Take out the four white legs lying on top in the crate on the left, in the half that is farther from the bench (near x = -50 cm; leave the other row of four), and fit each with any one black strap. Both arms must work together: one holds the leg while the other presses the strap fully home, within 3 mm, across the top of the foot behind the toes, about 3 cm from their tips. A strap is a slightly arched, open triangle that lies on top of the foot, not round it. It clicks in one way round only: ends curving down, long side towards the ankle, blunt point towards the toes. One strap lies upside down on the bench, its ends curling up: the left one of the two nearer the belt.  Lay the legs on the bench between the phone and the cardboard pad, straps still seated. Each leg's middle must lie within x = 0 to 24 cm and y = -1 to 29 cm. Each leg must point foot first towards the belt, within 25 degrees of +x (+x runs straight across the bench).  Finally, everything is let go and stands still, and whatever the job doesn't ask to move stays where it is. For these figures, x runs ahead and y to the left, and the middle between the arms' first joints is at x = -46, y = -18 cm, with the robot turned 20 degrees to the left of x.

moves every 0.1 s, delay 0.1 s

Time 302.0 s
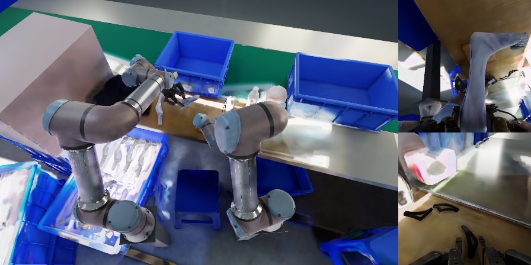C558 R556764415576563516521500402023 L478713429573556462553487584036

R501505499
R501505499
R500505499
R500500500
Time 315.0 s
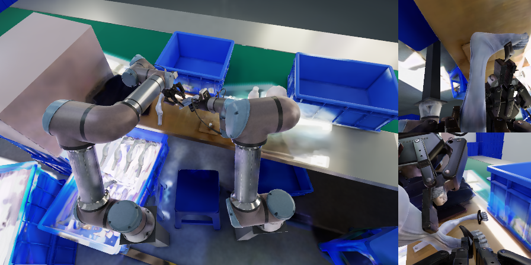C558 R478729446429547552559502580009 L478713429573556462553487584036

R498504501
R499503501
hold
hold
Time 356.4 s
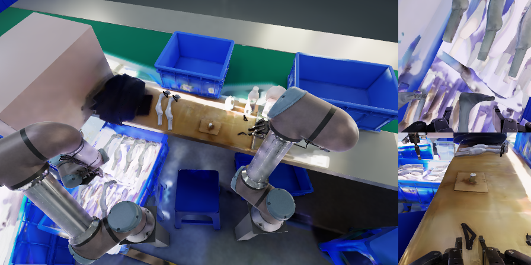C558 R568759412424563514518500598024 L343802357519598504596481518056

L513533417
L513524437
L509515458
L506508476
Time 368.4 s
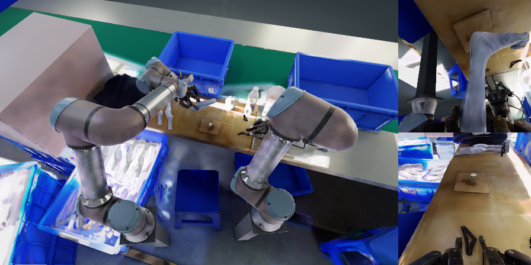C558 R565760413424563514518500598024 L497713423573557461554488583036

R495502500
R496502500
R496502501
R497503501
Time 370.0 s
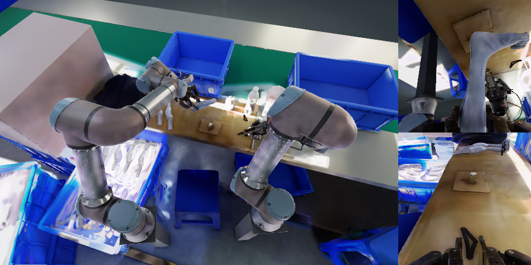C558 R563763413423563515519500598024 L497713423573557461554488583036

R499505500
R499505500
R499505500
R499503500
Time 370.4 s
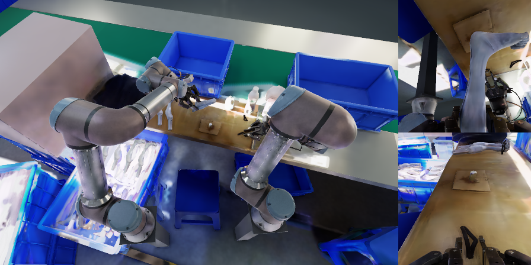C558 R562764413423563515519500598024 L497713423573557461554488583036

R500503500
R500503500
R500504500
R500505499
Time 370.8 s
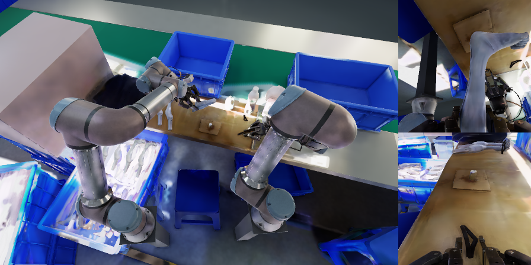C558 R562764413423562515519500598024 L497713423573557461554488583036

R500500500
hold
R500499500
R500498500
R501497501
R501497501
R501498501500500500484
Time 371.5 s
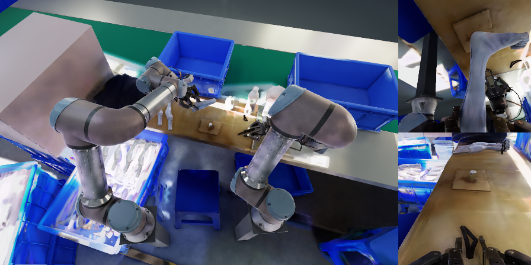C558 R562764413423562515519500598024 L497713423573557461554488583036

R501499501501500500484
R501499501501500500484
hold
R501499501501500500491
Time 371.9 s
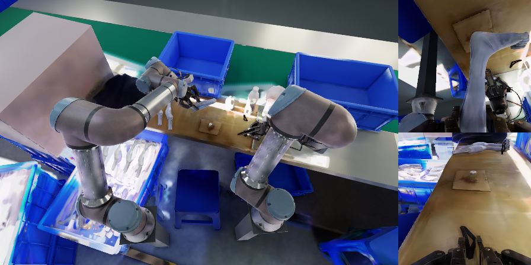C558 R562764413423562515519500598017 L497713423573557461554488583036

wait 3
R500496500
R500492500
R500480500
R500470500
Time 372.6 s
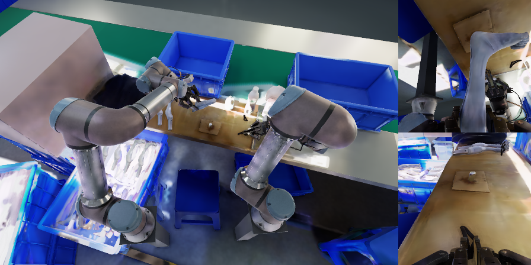C558 R562764414423562515519499598011 L497713423573557461554488583036

R500473500
R500479500
R500488500
R500494500
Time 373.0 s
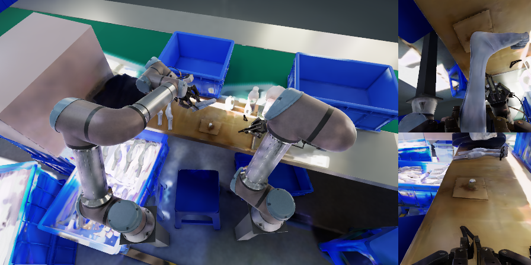C558 R562757413423562515519499598011 L497713423573557461554488583036

R500497500
hold
hold
hold
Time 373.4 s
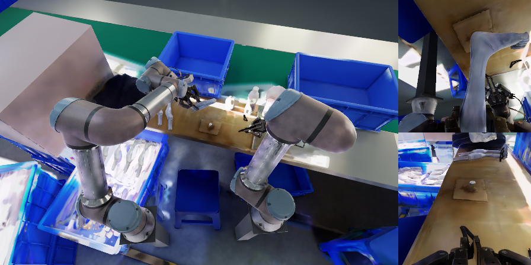C558 R562756413423562515519499598011 L497713423573557461554488583036

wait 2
R499501501
R498501504499501499490
R495502509499503498490
R492503515499505497490
R488503521499507496490
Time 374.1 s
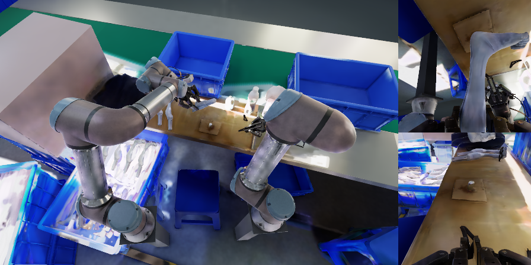C558 R562756415424563516520500598011 L497713423573557461554488583036

R483503526499508495490
R478501531500510495490
R472498535500511496490
R466494537501513497490
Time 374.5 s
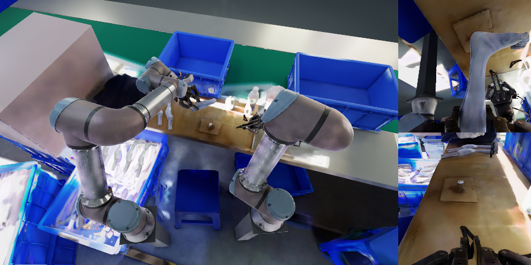C558 R559756421428566520526499596011 L497713423573557461554488583036

R460489538502514498490
R454484537503514500490
R448479535503514502490
R442474532504514505490
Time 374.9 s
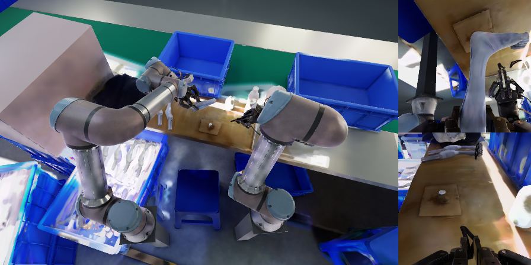C558 R551754431432568529537497593011 L497713423573557461554488583036

R438469527504513507490
R434466521504513509490
R432463514504511511490
R431461507504510512490
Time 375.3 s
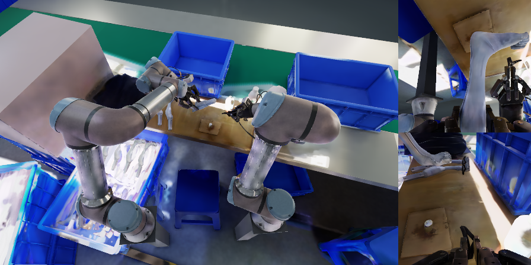C558 R537747439433563539548495588011 L497713423573557461554488583036

R432461501504508513490
R435462495504506514490
R440464491503505514490
R446468488502503513490
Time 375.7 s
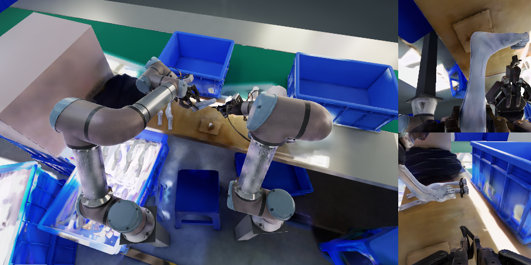C558 R521737441431555547554497584011 L497713423573557461554488583036

R454472487502502511490
R463478487501501509490
R473484490501501507490
R482491493500500505490
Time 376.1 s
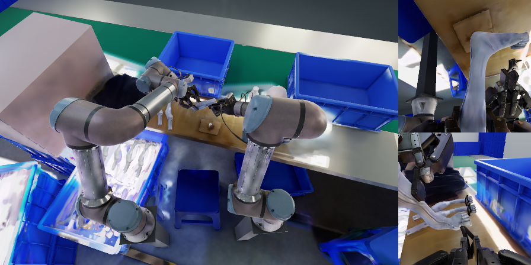C558 R510729439427547550556500583011 L497713423573557461554488583036

R490496495500500503490
R494499497
R497501498
R498502498
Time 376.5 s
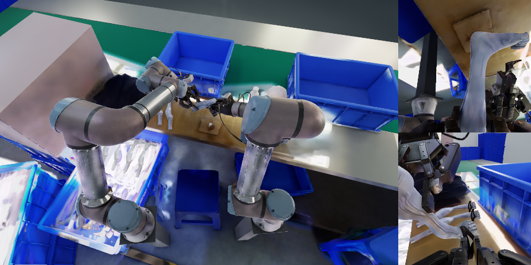C558 R506727438426544550557501582011 L497713423573557461554488583036

R499502498
R500502499
hold
hold
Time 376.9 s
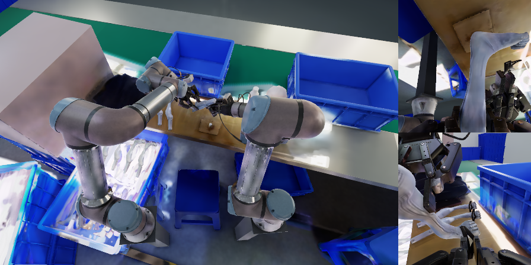C558 R506728437426544550557502582011 L497713423573557461554488583036

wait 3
R495499502500500499490
R489499503501501498490
R485498504502501497490
R481498505502501496490
R479498506503501496490
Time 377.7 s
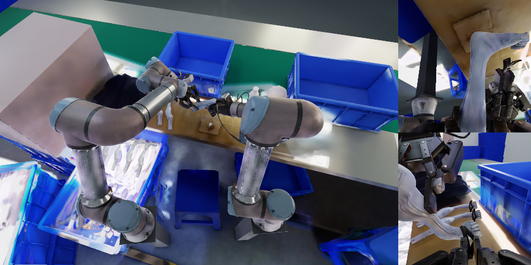C558 R504728438426545550557501582011 L497713423573557461554488583036

R479498506503501496490
R481499506502501497490
R483499506
R487501505
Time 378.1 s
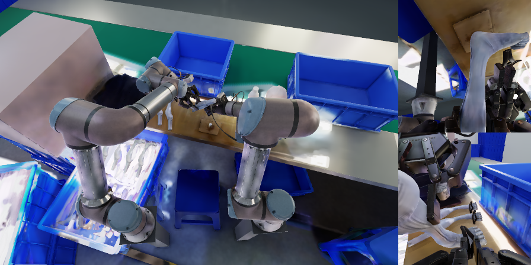C558 R499728439428546552557497582011 L497713423573557461554488583036

R490503504
R493504503
R495505502
R497504501
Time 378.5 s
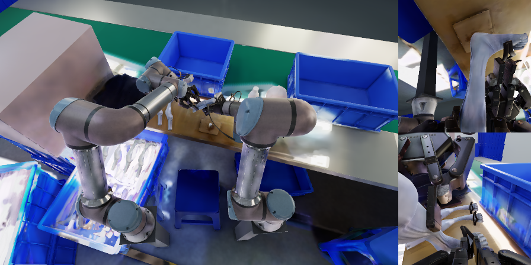C558 R497729440429547552558497582011 L497713423573557461554488583037

R498502501
hold
hold
R499500500500500500514
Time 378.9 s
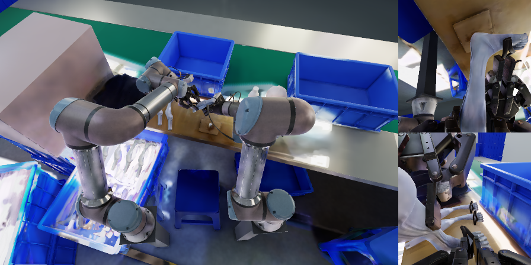C558 R497729440429547552558497582011 L497713423573557461554488583037

R499500500500500500507
R499500500500500500507
R499500500500500500507
R499500500501500500506
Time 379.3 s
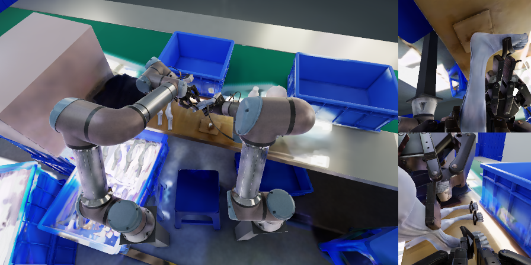C558 R497729440429547552558497582017 L497713423573557461554488583037

hold
hold
hold
hold
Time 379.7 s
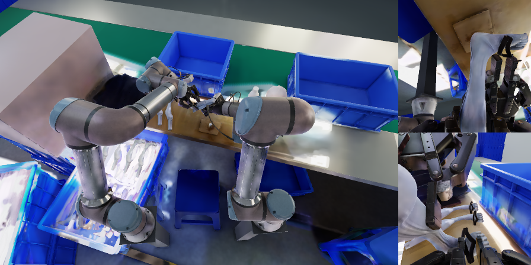C558 R497729440429547553558496582018 L497713423573557461554488584036

hold
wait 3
R503498499
R506497498
R508495497
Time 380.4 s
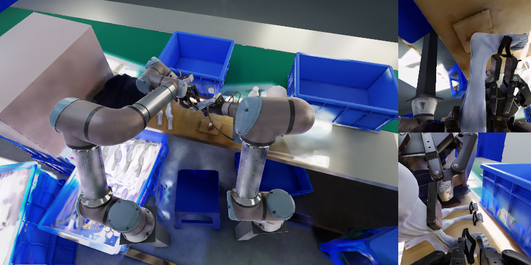C558 R496730440429546553558496582018 L497713423573557461554488583036

R510493497
R510492497
R507492499500495501500
R504491501499490502500
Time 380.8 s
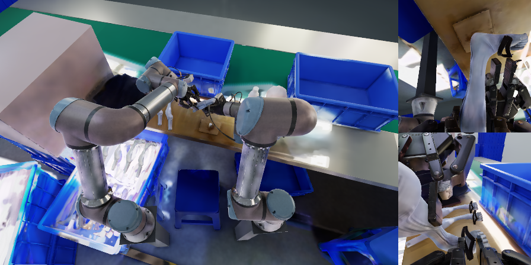C558 R498729439429547552557496582018 L497713423573557461554488583036

R502490503499485503500
R501488505499482504500
R500490505500485503482
R499491505500489502482
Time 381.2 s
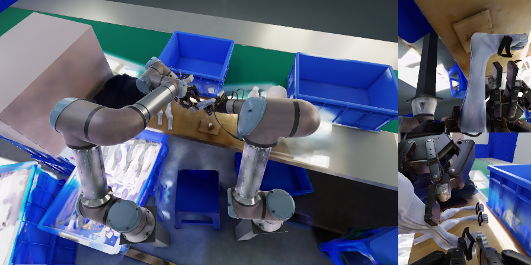C558 R499727439423546544549499587018 L497713423573557461554488583036

R498493504501494501482
R498494504501497501490
R497495503501499500489
R497496503
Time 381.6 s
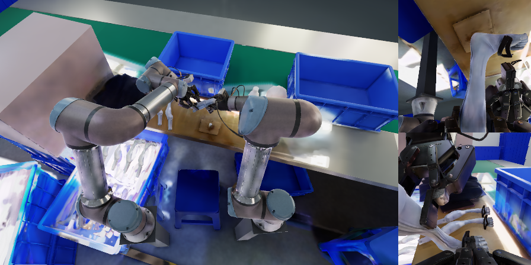C558 R498726440419545538542499591000 L497713423573557461554488583036

R496497503
R496498503
R497498503
R497499503
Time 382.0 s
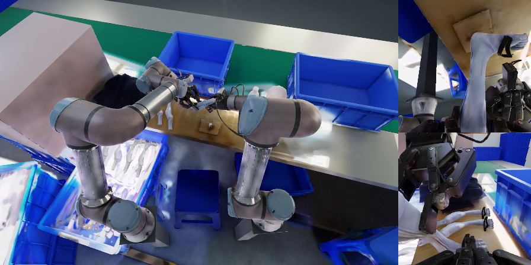C558 R497726441419545538542499591000 L497713423573557461554488583036

R497499503
R498499502
R498499502
hold
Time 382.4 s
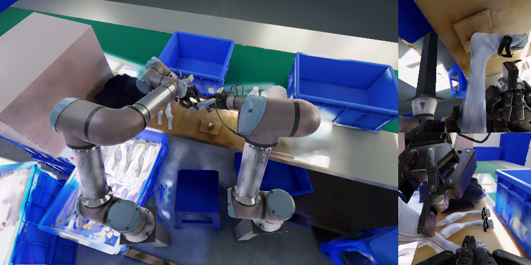C558 R497725441419545538542499591000 L497713423573557461554488583036

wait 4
R502501501
R502501501
R503502501499501500500
R503502501
R504503501498502499500
R504503501
R503504501
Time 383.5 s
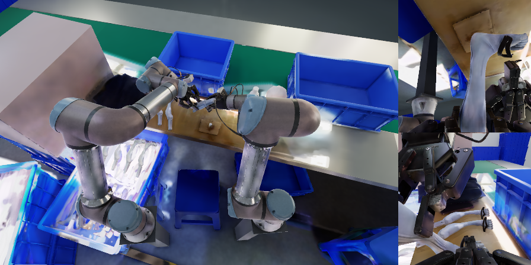C558 R497726442420545539543499590000 L497713423573557461554488583036

R502503501
R500503500
R500504500
R499504500
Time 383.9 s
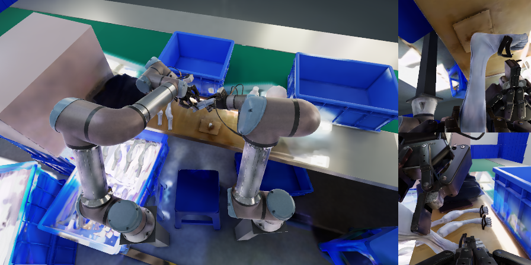C558 R497726442420546539544500590000 L497713423573557461554488583036

R499505500
R499504500
R499504500
R499503500
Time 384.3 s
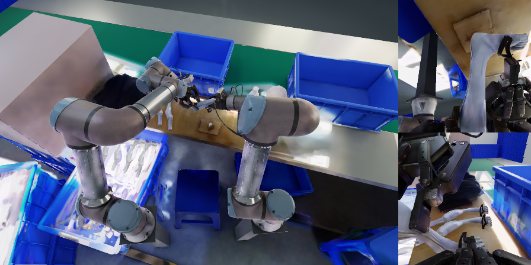C558 R497727442420546539544500590000 L497713423573557461554488583036

R499503500
R499504500
R500504500
R500504500
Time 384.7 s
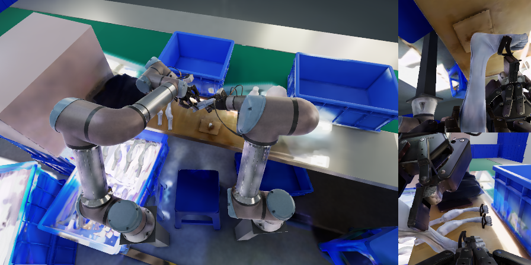C558 R497728442420546539544500590000 L497713423573557461554488583036

R500504500
R499505500
R499505500
R499505500
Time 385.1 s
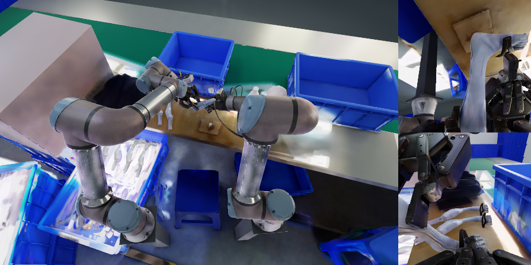C558 R497729442420546539544500590000 L497713423573557461554488583036

R499504500
R499504500
R500504500
R500505500
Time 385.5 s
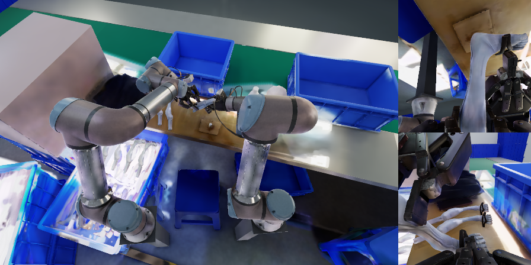C558 R497730442420546539544500590000 L497713423573557461554488583036

R500505500
R500505500
R500500500
hold
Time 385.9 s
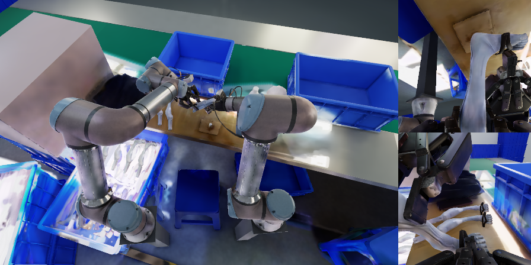C558 R497731442420546539544500590000 L497713423573557461554488583036

hold
R500498499
R501497498
R501496498
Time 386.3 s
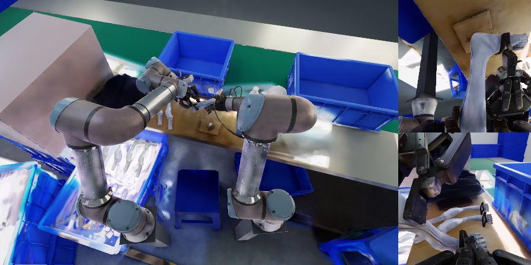C558 R496731442420546539544500590000 L497713423573557461554488583036

R501497498
R506491496
R511486494
R524474490501500500540
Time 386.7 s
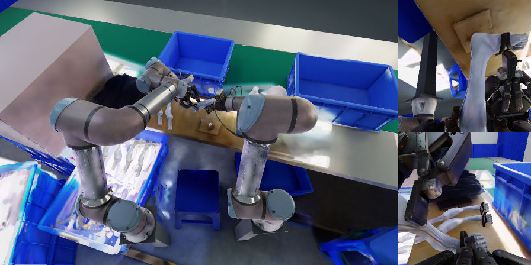C558 R497730442420546539544500590000 L497713423573557461554488584036

R534465487501500500540
R545457483501500500540
R552452481501500500540
R542461484500500500540
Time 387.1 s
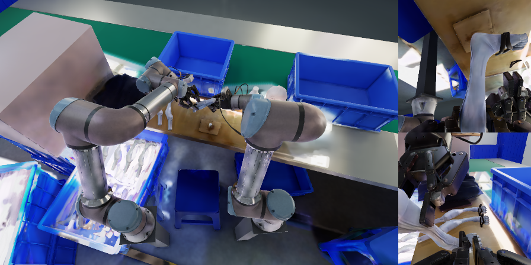C558 R504723439420546539544500590016 L497713423573557461554488584036

R529473488500500501540
R517484492500500501525
R508491495500500501524
R504495497500500500521
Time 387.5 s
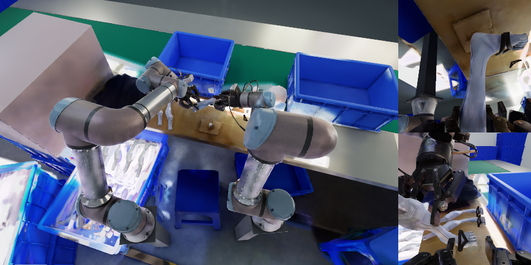C558 R512715436420546539544500590049 L497713423573557461554488583036

R502497498500500500509
R501498499
R500499499
hold
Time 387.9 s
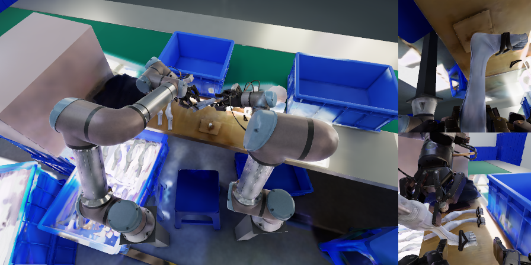C558 R513714436420546539544500590064 L497713423573557461554488583036

hold
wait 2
R501504501
R506512503499503498500
R514524506497507497500
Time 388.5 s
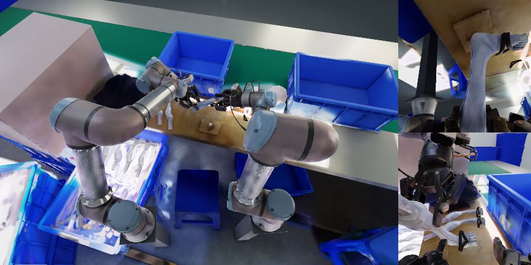C558 R513714436420546539544500590064 L497713423573557461554488583036

R524539510495512495500
R535552513493517493500
R546562515492522492500
R555570515491527491500
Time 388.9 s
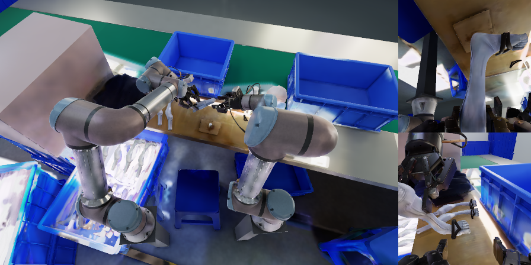C558 R518722437426550544551501586064 L497713423573557461554488583036

R564573514491531491500
R571573511491535491500
R576570507492538492500
R578564502493540493500
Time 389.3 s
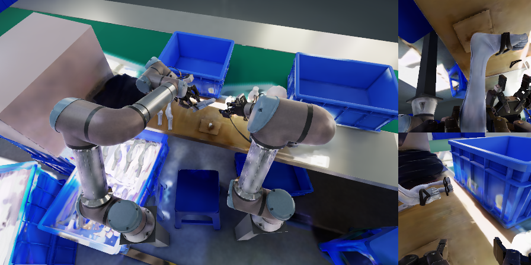C558 R532739440442559556571502571064 L497713423573557461554488583036

R579556497495541495500
R577547492497541497500
R574537488499540498500
R567529485500537499500
